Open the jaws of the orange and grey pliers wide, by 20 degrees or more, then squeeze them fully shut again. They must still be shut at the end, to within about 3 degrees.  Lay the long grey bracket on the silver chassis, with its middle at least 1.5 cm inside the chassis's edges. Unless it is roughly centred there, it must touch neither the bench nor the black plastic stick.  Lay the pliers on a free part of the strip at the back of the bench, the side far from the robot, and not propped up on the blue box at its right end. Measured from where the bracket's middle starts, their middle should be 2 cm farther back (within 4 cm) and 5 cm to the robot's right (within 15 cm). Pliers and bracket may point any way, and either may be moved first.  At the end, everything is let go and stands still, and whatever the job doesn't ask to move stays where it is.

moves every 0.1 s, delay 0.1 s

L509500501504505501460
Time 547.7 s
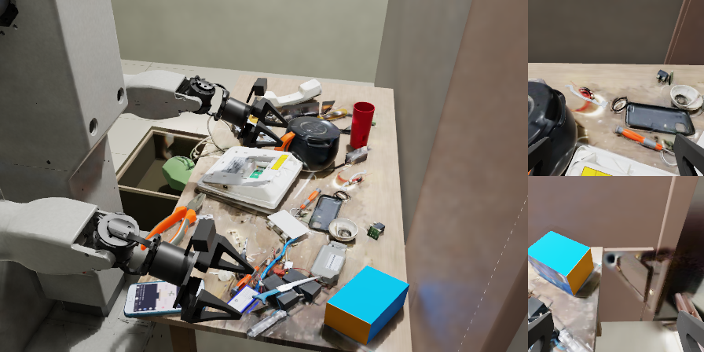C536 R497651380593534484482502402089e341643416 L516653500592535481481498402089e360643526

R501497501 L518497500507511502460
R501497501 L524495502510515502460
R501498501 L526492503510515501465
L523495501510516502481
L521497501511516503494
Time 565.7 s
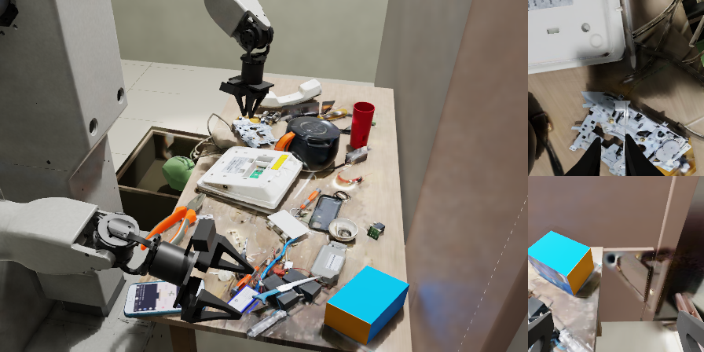C536 R497651380593534484482503402089e341643416 L491667542490598485419501559018e429562617

L485499466496500503500
L489499472496500502500
L489500474496500503500
L487500471496499504500
L485500466495499504500
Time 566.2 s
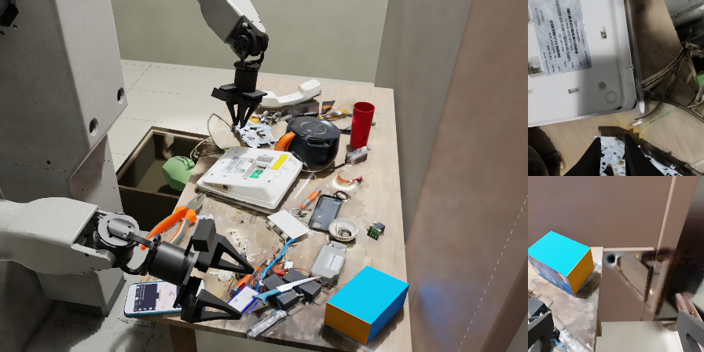C536 R497651380593534484482503402089e341643416 L486667529486597480418500558018e431567616

L488499472496500503500
L489499474496500503500
L487499470495500504500
L484500465494500504500
L488500474496500503500e500520494
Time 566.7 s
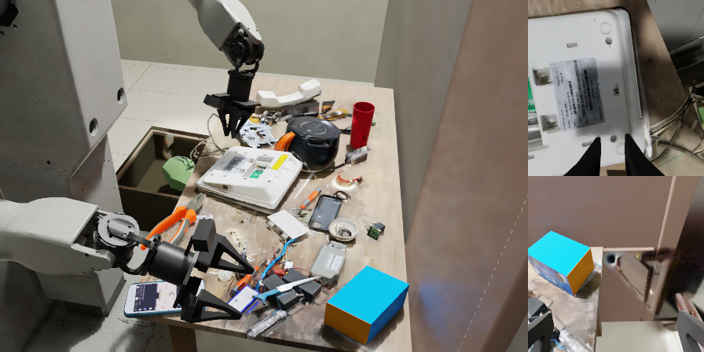C536 R497651380593534484482503402089e341643416 L480667514481594471418501558018e433575613

L488499474496500503500e499521493
L483501470495500505500
L479503466494500506500
L486502474495500504500
L488500474495500504500
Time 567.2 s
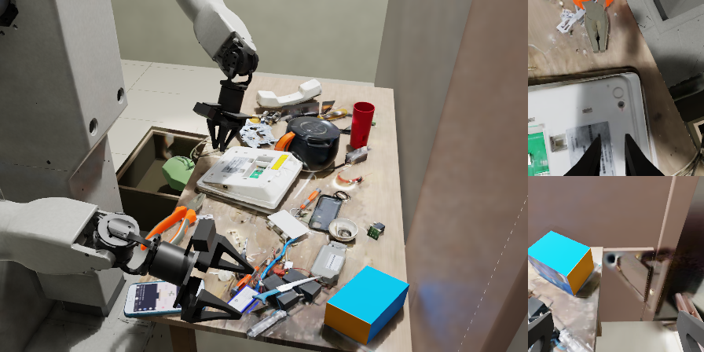C536 R497651380593534484482503402089e341643416 L474666499475590463419501558018e435585609

L486499471495499505500
L484499465494499505500
L487500474496500504500
L488500474496500503500
L487499470495499504500
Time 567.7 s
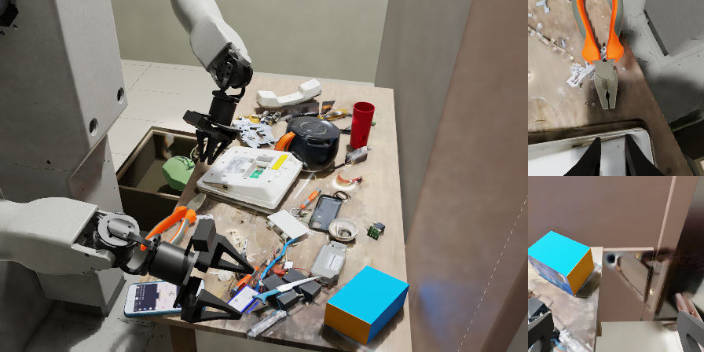C536 R497651380593534484482503402089e341643416 L468666487470585457418501557018e436595604

L484499465494500505500
L487500473495500503500
L489500475496499503500e497522487
L487500472497498503500e496525484
L483500465496499504500
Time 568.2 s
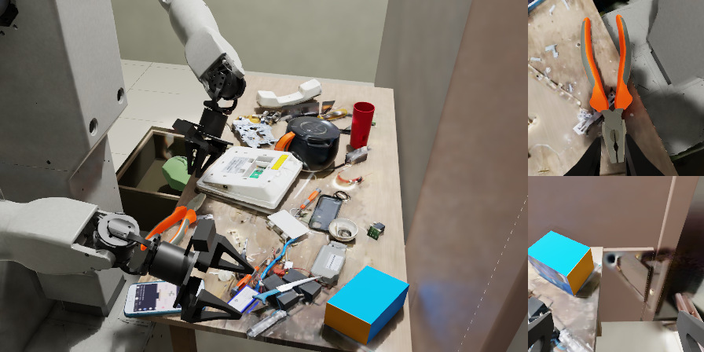C536 R497651380593534484482503402089e341643416 L462666472467580450417501556018e436605598

L487500473497500503500
L489501475500497501500
L488503472502495499500
L486503466502495498500
L485500472
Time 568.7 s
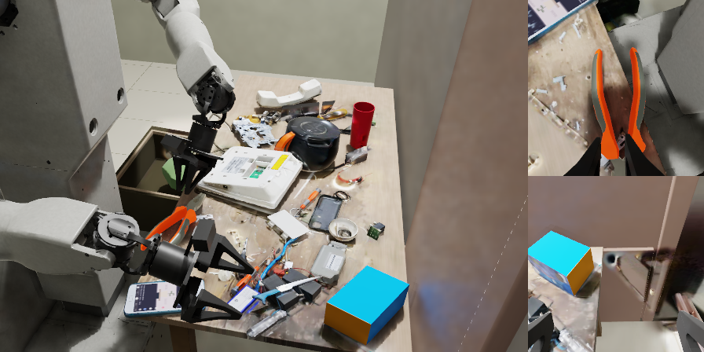C536 R497651380593534484482503402089e341643416 L456668458469580448414500551018e436615589

L491505478500497500500
L495512483501496499500
L494515484501497499500
L490512485501498501500
L494509488
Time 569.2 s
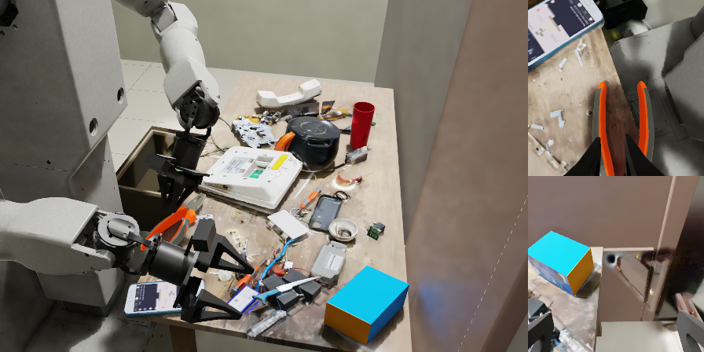C536 R497651380593534484482503402089e341643416 L451672449471580448412500548018e435623582

L498505493
L500505496500499499500
L499507497
L498509498501498500500
L498508497
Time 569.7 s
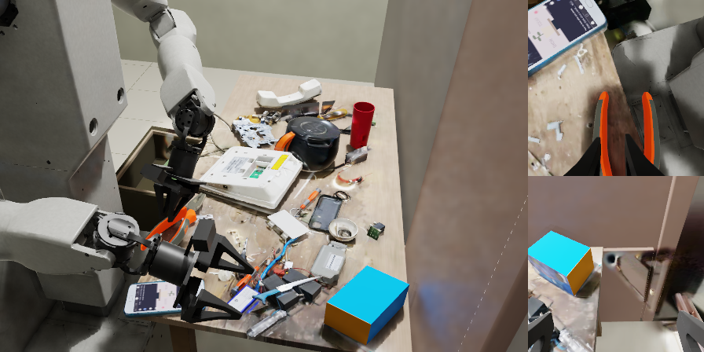C536 R497651380593534484482503402089e341643416 L451675446473581447412501547018e434626579

L498507497
L498507497
L499505498e494505496
L500503499e494504497
L498501499
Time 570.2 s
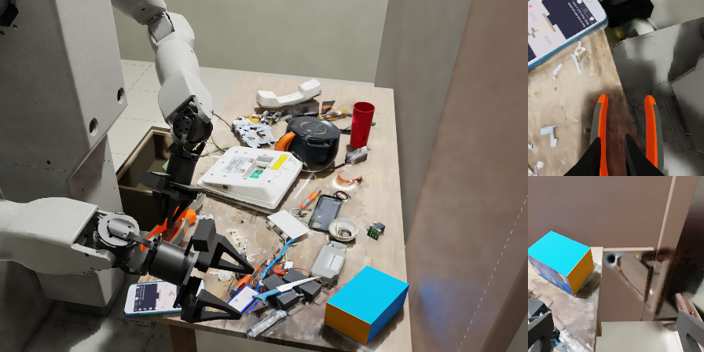C536 R497651380593534484482503402089e341643416 L450678445474581447411501546018e433628577

hold
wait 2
L495506497503500499495
L491512494505500498495
L489515492505500498492
L492513493504501498494
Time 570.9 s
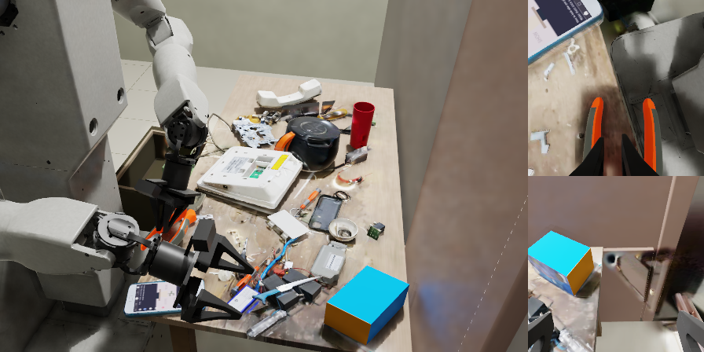C536 R497651380593534484482503402089e341643416 L446682443475584452411500546010e432630575

L498512496503500498495
L500509497502500498500
L498508498502500499500
L498504499
L501504499e494505496
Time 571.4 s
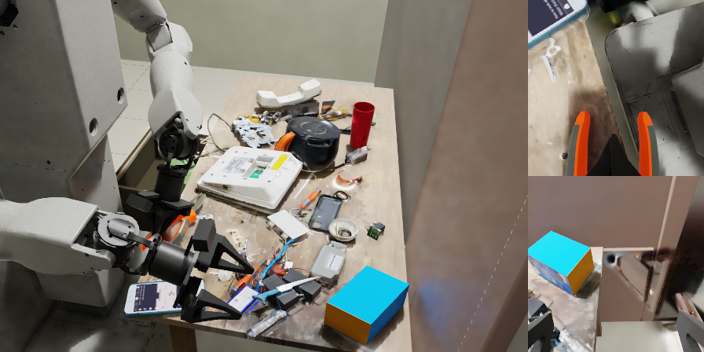C536 R497651380593534484482503402089e341643416 L445687442476586455412500547000e432632572

L502506500e492505497
L498508499
L496508500
L498504499
hold
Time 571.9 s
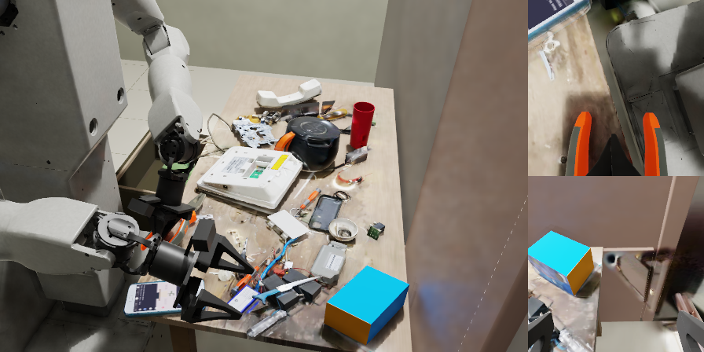C536 R497651380593534484482503402089e341643416 L446689442477587456411500546000e430633571

hold
hold
hold
L501500499500500500540
L503500499500500500540
L504500498500500500540
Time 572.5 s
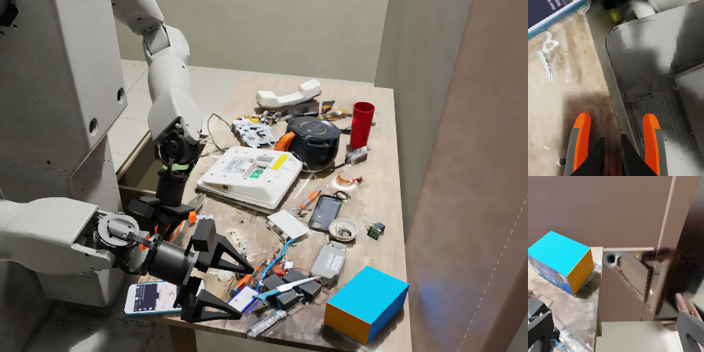C536 R497651380593534484482503402089e341643416 L445689442476586456412500547032e430633570

L506500498500500499540
L506500498500500499536
L505500498500500500521
L505501498500500500507
L505501499e496504496
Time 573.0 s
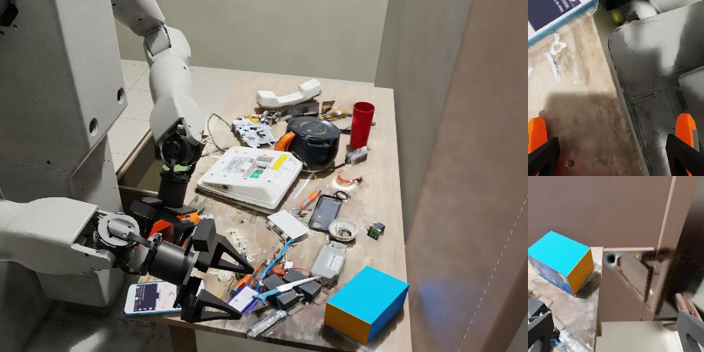C536 R497651380593534484482503402089e341643416 L447689441477586455412500547078e431634569

L503501500e495503497
hold
hold
hold
L500494500
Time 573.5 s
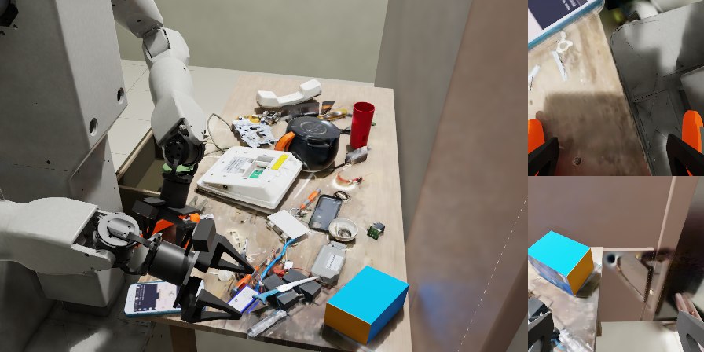C536 R497651380593534484482503402089e341643416 L448689441477586456412500547078e430634570

L501487500
L504479508
L507473515
L514483528499497500500
L517495534497495501500e485483530
L511502534498496502500e481484528
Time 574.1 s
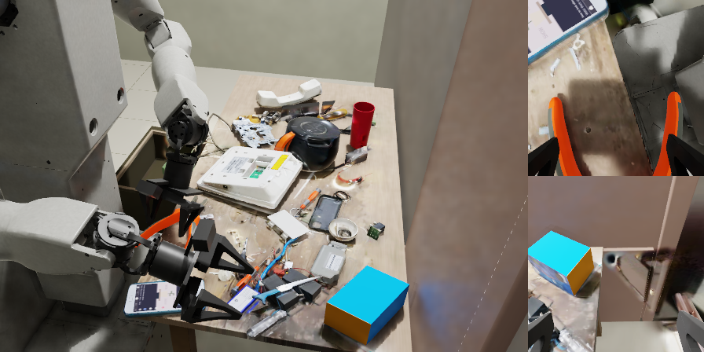C536 R497651380593534484482503402089e341643416 L453679448479585451410503544078e430630576

L502505530499497503500
L502503523498498503500
L505502518498498502500
L505501515498498501500
L505501512
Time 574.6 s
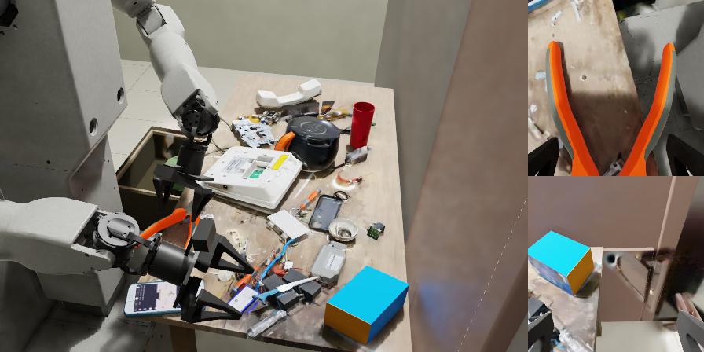C536 R497651380593534484482503402089e341643416 L456681458478582448408501540078e424624585

L502501511
L502500509499499501500
L503500508
L503501508
L503500508
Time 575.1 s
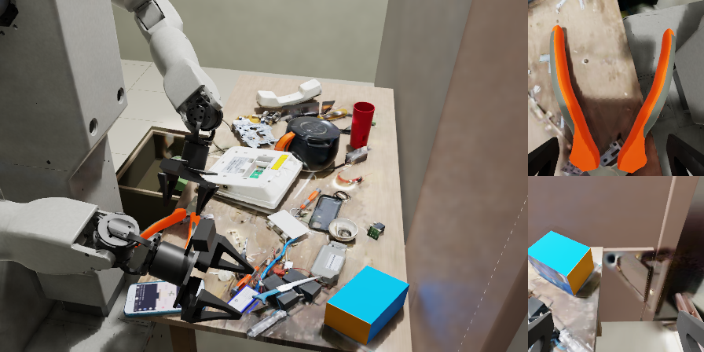C536 R497651380593534484482503402089e341643416 L457681462477581446408500539078e423621589

L503500506499499500500
L502500504
hold
hold
hold
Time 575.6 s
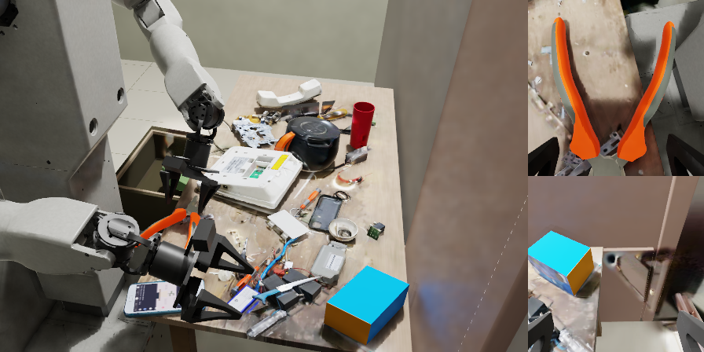C536 R497651380593534484482503402089e341643416 L457681464478581446408500539078e423620590

hold
L500505499500501500500
L501510498500502500500
L502511498500503500500
L501509497
L502504497
L502505498
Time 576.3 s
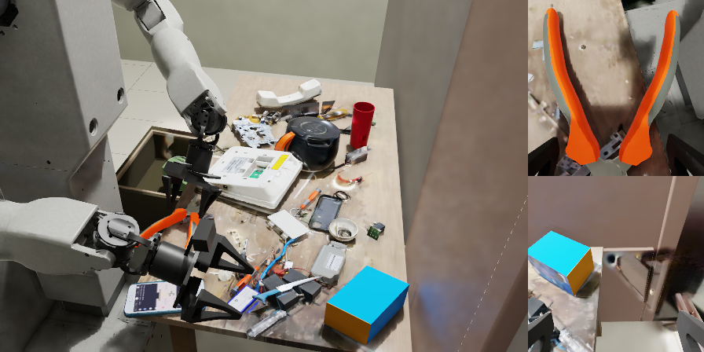C536 R497651380593534484482503402089e341643416 L458685464476581446409500541078e423621589

L501506498
L501507498
L501506498
L501503498
L501501498
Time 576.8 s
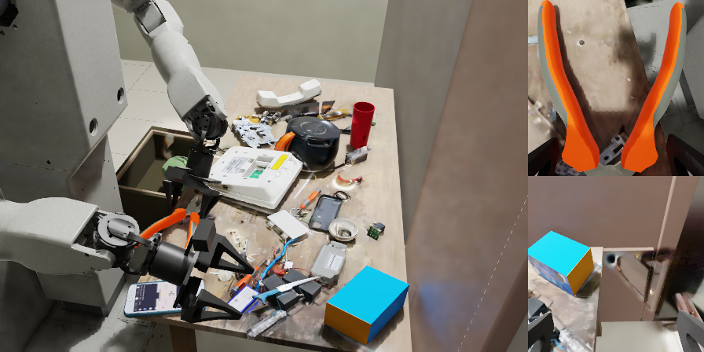C536 R497651380593534484482503402089e341643416 L458688464476581446409500541078e423622588

hold
hold
hold
hold
L500501501501500500460
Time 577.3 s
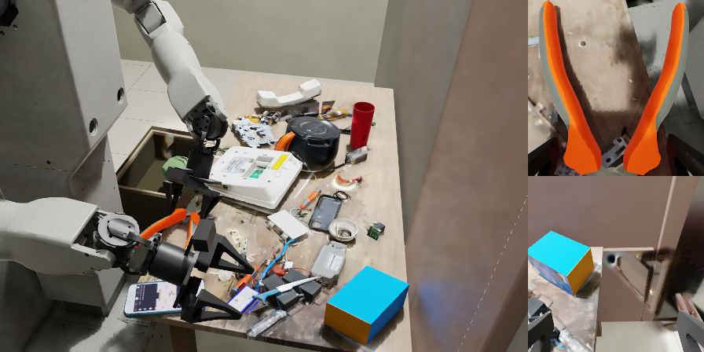C536 R497651380593534484482503402089e341643416 L458688463476581446409500541078e423622587

L500500500501500500460
L500500500500500500460
L501501501500500500460
L501501501500500500460
L501501501500500500460
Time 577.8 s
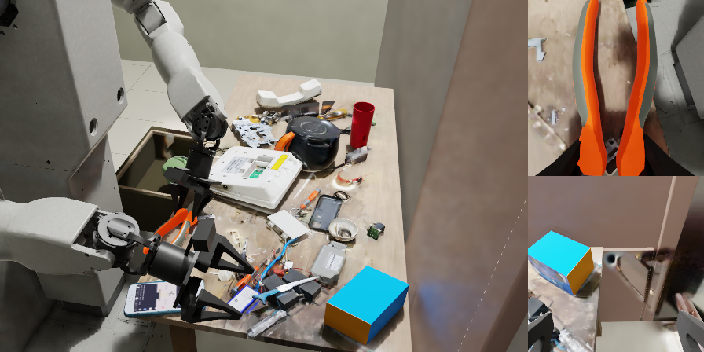C536 R497651380593534484482503402089e341643416 L458688463475581446409500542042e423622587

L502501501500500500460
hold
hold
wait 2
L502492501
L502483501
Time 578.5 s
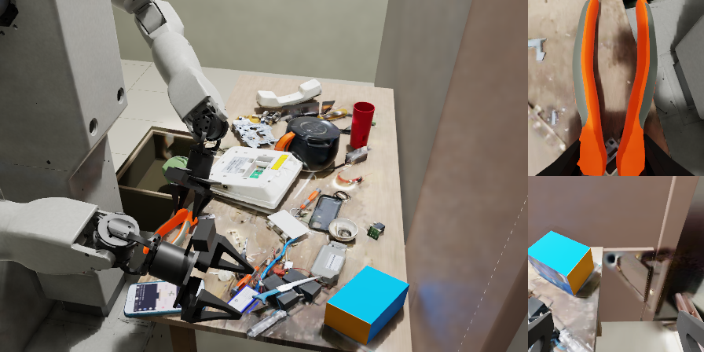C536 R497651380593534484482503402089e341643416 L458688463475581446409500542042e424621588

L506467501
L508451500
L524449502498499499490
L537456506
L541474509500498499490
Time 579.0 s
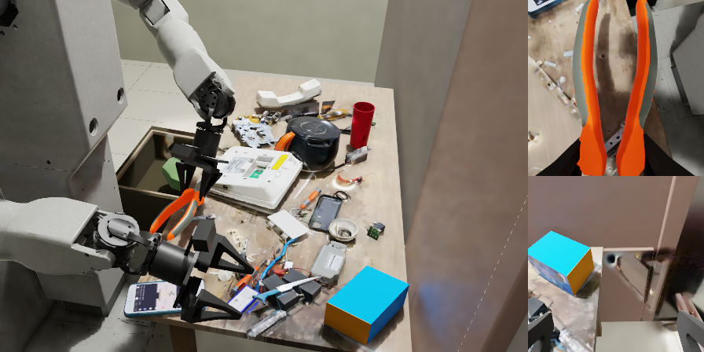C536 R497651380593534484482503402089e341643416 L467670466476581447408499540042e429618590

L539487508
L534495508499499500490
L520495503
L523493502498499500490
L528494504498499501490
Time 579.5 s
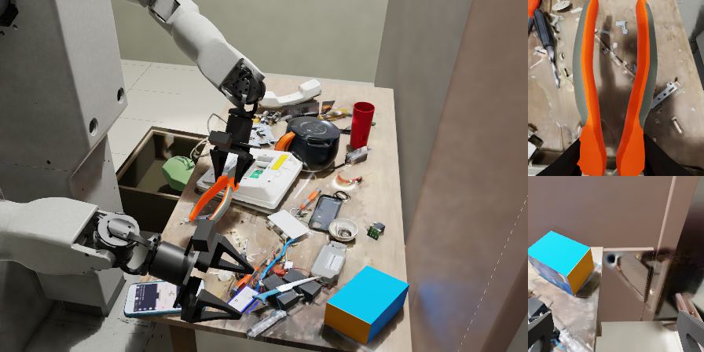C536 R497651380593534484482503402089e341643416 L483668470479582447407500537042e435615590

L536495506499498500490
L527495503
L524493502498499500490e507504493
L527494503
L534496505498498500490
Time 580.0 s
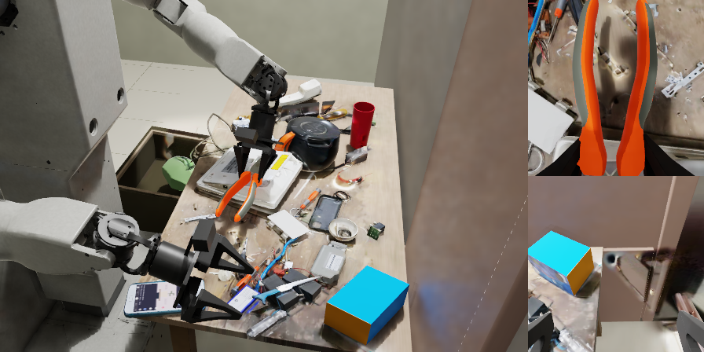C536 R497651380593534484482503402089e341643416 L497668474480582446406499535041e439616587

L525495503
L525494503499499500490
L528494503498499501490
L536494504
L527493503498498499490
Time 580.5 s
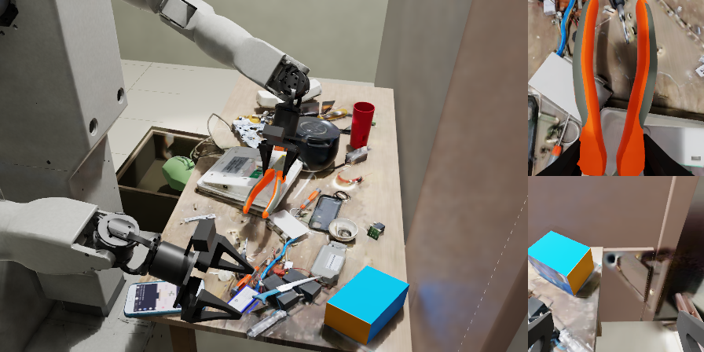C536 R497651380593534484482503402089e341643416 L513669479482582446405499531041e445617584

L526493503
L529493503499499500490
L536493504
L527493502498499499490
L526493502498499500490
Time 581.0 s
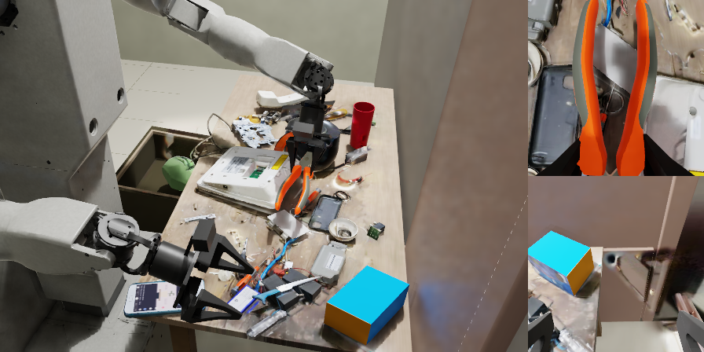C536 R497651380593534484482503402089e341643416 L528668483485582446404500527041e451617579

L528494503498499500490
L536494504
L528493503499499499490
L527491502
L529493502498500500490
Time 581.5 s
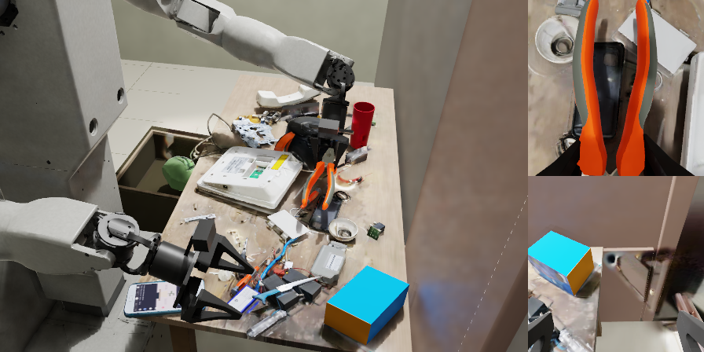C536 R497651380593534484482503402089e341643416 L540668486485582445403499526041e458617574

L537493503e519501480
L528493502498499499490
L526495501
L528499502
L535500504
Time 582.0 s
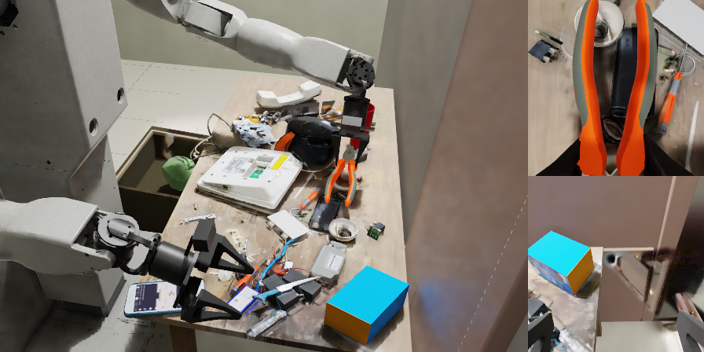C536 R497651380593534484482503402089e341643416 L554670490485582444403499525041e464616567

L527496502
L519500499
L514506498
L511509498
L509507500
